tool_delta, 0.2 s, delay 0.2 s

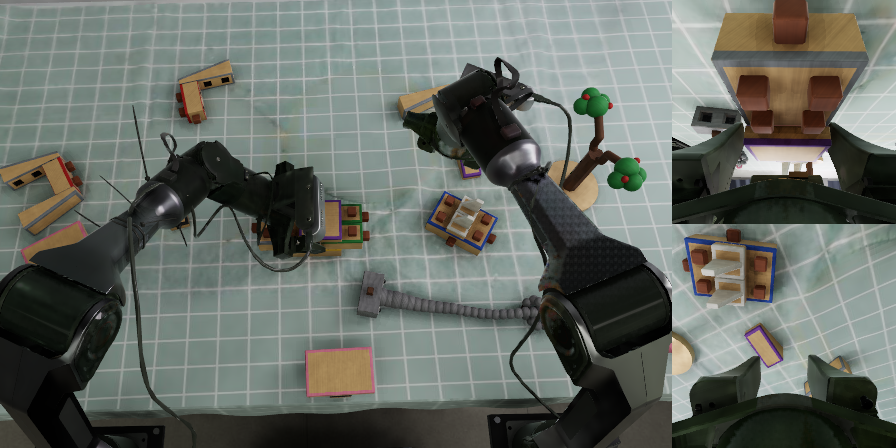R 169 718 414, 12 95 29, -91 -1 40, 41. L -30 789 324, 61 79 0, -1 1 100, 76. Camera 856, 0 93 38, 100 0 0

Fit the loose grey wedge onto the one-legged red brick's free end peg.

R470524533488513527499 L496500485501500498502
